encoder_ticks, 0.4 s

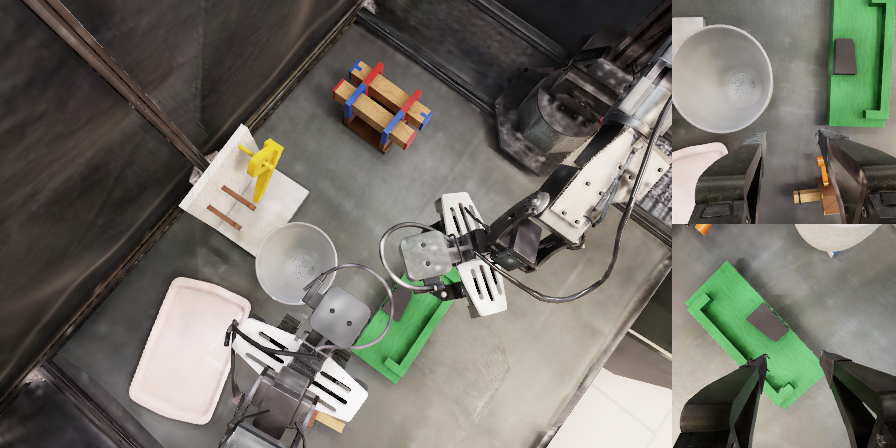R joints 3 -8 26 -16 49 50, 27 -81 160, 19 39 -90, 79 -60 -9, 39. L joints 13 -8 20 0 52 5, 94 78 192, 8 -42 -91, -99 -12 -3, 40. Camera 97 35 766, 12 -14 -98, -77 -64 0
2086,1960,2349,1868,2600,2617,39,2201,1959,2273,2052,2645,2103,40

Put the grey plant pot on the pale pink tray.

2023,1876,2396,1853,2679,2686,38,2199,2097,2087,2078,2804,2131,40
